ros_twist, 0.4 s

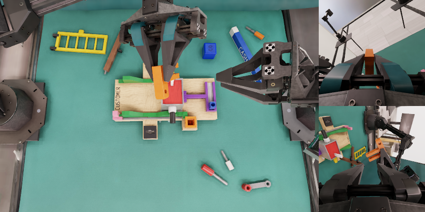R -9 -99 330, 12 87 -47, 3 47 88, 26. L 4 11 317, -97 4 -24, 16 86 -49, 18. Camera -130 10 673, 22 0 -98, 0 -100 0

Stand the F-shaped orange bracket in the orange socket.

right_twist: {linear: {x: 0.023, y: -0.089, z: -0.043}, angular: {x: 0.16, y: 0.87, z: -0.42}}
right_gripper: {position: 0.026}
left_twist: {linear: {x: -0.053, y: -0.066, z: -0.154}, angular: {x: 0.48, y: -0.65, z: 0.18}}
left_gripper: {position: 0.000}
